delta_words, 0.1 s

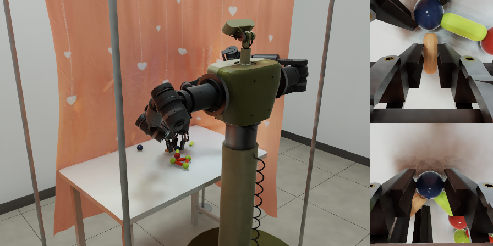R -36 831 1890, -13 99 -11, 83 5 -55, 33. L -83 826 1861, 9 97 23, 36 19 -92, 17. Camera 863, 0 34 94, 100 0 0

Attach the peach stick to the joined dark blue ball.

R left 3 up 2 near 2 tipaway 0 close 8 L right 6 up 1 away 2 ccw 1 close 15
